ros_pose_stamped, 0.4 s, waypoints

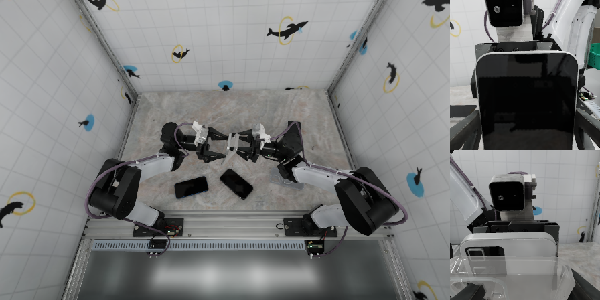R 245 -5 266, 16 98 12, 99 -16 2, 52. L 237 27 248, -17 -99 3, -99 17 -4, 71. Camera -120 2 852, 49 3 -87, 0 -100 -4
right_pose: {position: {x: 0.2452, y: -0.0049, z: 0.2657}, orientation: {x: -0.501, y: -0.433, z: -0.575, w: 0.481}}
right_gripper: {position: 0.0515}
left_pose: {position: {x: 0.2373, y: 0.0267, z: 0.2476}, orientation: {x: 0.439, y: -0.542, z: 0.472, w: 0.539}}
left_gripper: {position: 0.0708}

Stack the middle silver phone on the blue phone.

right_pose: {position: {x: 0.2372, y: -0.0182, z: 0.2449}, orientation: {x: -0.512, y: -0.439, z: -0.549, w: 0.494}}
right_gripper: {position: 0.0113}
left_pose: {position: {x: 0.2420, y: 0.0381, z: 0.2533}, orientation: {x: 0.463, y: -0.524, z: 0.473, w: 0.536}}
left_gripper: {position: 0.0545}
